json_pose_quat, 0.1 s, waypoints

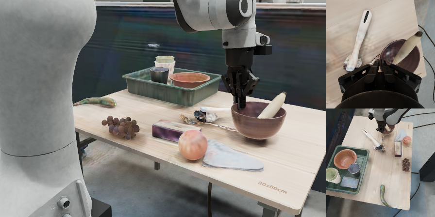R 533 -171 87, -6 -12 -99, -50 -86 13, 7. Camera -266 -377 363, 81 47 -35, 50 -87 0
{"arm": {"position": [0.533, -0.171, 0.087], "rotation": [0.065, 0.963, -0.261, -0.016], "gripper": 0.007}}

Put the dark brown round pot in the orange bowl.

{"arm": {"position": [0.562, -0.124, 0.139], "rotation": [0.066, 0.993, -0.098, -0.007], "gripper": 0.000}}
